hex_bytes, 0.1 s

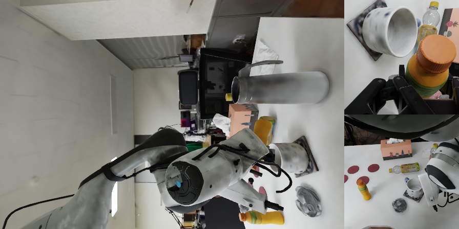R 538 221 -30, 71 67 -20, 63 -74 -23, 47. Camera 386, 97 -7 -25, 7 100 0

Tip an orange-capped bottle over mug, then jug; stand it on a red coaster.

80B8398617AF7A3742EA1
